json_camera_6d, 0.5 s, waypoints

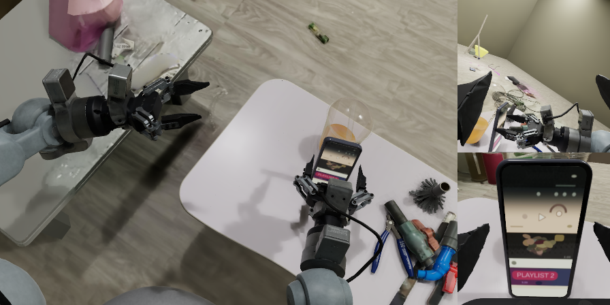R 216 17 926, 25 -74 63, 97 24 -10, 91. L -40 -85 744, 97 -12 -20, -8 64 -77, 92. Camera 930, 0 -37 -93
{"right": {"position": [0.216, 0.017, 0.926], "rotation": [0.074, -0.631, -0.773, 0.966, 0.236, -0.100], "gripper": 0.091}, "left": {"position": [-0.040, -0.085, 0.744], "rotation": [-0.221, -0.761, -0.610, -0.077, 0.637, -0.767], "gripper": 0.092}}

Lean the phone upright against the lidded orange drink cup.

{"right": {"position": [0.201, 0.061, 0.884], "rotation": [0.085, -0.625, -0.776, 0.966, 0.243, -0.090], "gripper": 0.092}, "left": {"position": [-0.040, -0.086, 0.744], "rotation": [-0.222, -0.761, -0.609, -0.077, 0.636, -0.767], "gripper": 0.092}}
